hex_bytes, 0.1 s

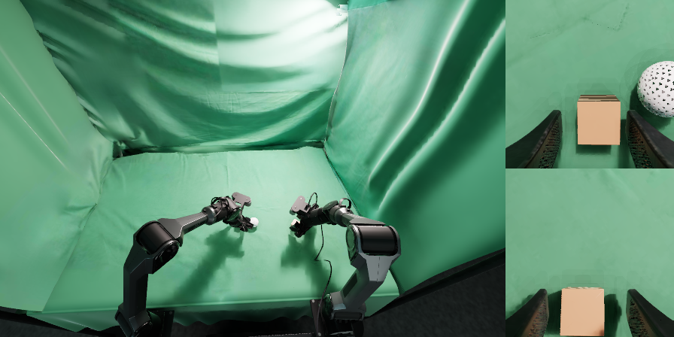R 175 866 443, -42 87 27, 56 2 83, 58. L -60 869 444, 12 95 29, 91 1 -42, 50. Camera 896, 0 76 65, 100 1 0

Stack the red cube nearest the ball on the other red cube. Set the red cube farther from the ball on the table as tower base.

8008008008008008006CA80080080080080080081D
